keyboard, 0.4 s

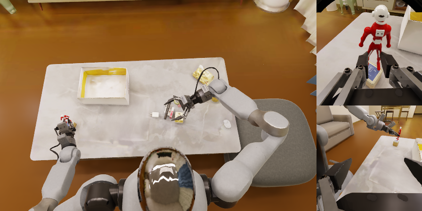R 49 1119 415, -89 26 -37, -39 0 92, 98. L -565 1285 431, -36 44 83, 92 0 40, 24. Camera 1398, 0 93 38, 100 0 0

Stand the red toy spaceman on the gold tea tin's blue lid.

R> a1 r1 L> a5 f3 w1 x7
